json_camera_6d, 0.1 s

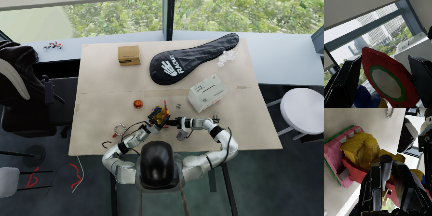R 35 82 957, -86 4 51, -50 -25 -83, 14. L 13 25 890, 71 -69 -11, 68 65 34, 54. Camera 1039, 0 -33 -94
{"right": {"position": [0.035, 0.082, 0.957], "rotation": [-0.096, 0.968, -0.231, -0.502, -0.248, -0.829], "gripper": 0.014}, "left": {"position": [0.013, 0.025, 0.890], "rotation": [0.164, 0.317, -0.934, 0.681, 0.649, 0.340], "gripper": 0.054}}

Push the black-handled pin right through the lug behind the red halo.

{"right": {"position": [0.034, 0.076, 0.959], "rotation": [-0.093, 0.968, -0.234, -0.502, -0.249, -0.829], "gripper": 0.000}, "left": {"position": [0.014, 0.024, 0.890], "rotation": [0.165, 0.318, -0.934, 0.681, 0.648, 0.341], "gripper": 0.054}}
